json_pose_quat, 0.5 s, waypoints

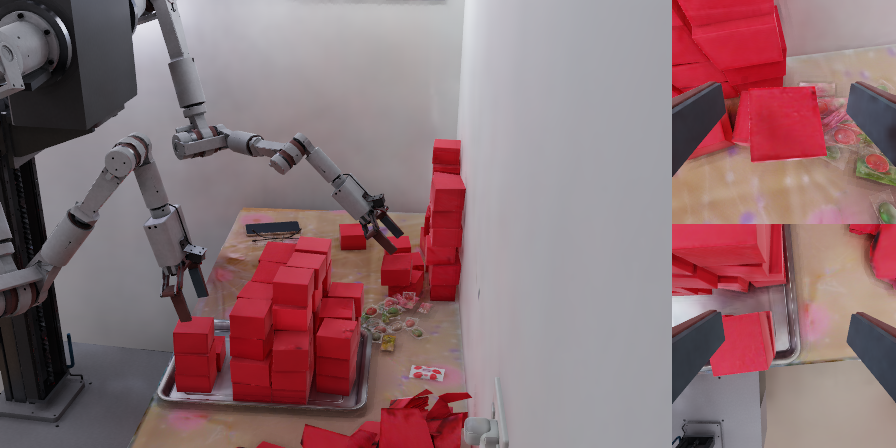R 389 -407 208, 25 1 -97, -3 -100 -2, 78. L 703 72 139, 70 -4 -71, -6 -100 0, 78. Camera 886 -1699 990, -17 90 -41, 98 18 0
{"right": {"position": [0.389, -0.407, 0.208], "rotation": [0.006, -0.992, 0.015, -0.127], "gripper": 0.078}, "left": {"position": [0.703, 0.072, 0.139], "rotation": [0.011, 0.925, -0.026, 0.379], "gripper": 0.078}}

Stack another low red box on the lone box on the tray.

{"right": {"position": [0.390, -0.407, 0.208], "rotation": [0.006, -0.992, 0.015, -0.126]}, "left": {"position": [0.702, 0.073, 0.127], "rotation": [0.007, 0.926, -0.018, 0.377]}}
